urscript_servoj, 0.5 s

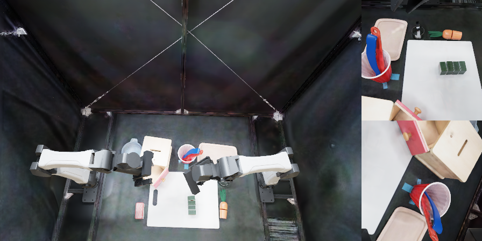R joints 6 96 101 -72 20 -28, 37 -110 248, 30 41 -86, 78 41 47, 33. L joints -1 72 74 -43 0 -1, -8 123 249, -1 -74 -67, -100 1 1, 74. Camera -237 0 1246, 44 -1 -90, 0 -100 1
servoj([0.1073, 1.6800, 1.7658, -1.2480, 0.3562, -0.4917]) # right
rq_move(142) # right
servoj([-0.0170, 1.2650, 1.2872, -0.7535, -0.0077, -0.0197]) # left
rq_move(0) # left

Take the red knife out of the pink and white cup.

servoj([0.1657, 1.8067, 1.7056, -1.3455, 0.6297, -0.7089]) # right
rq_move(140) # right
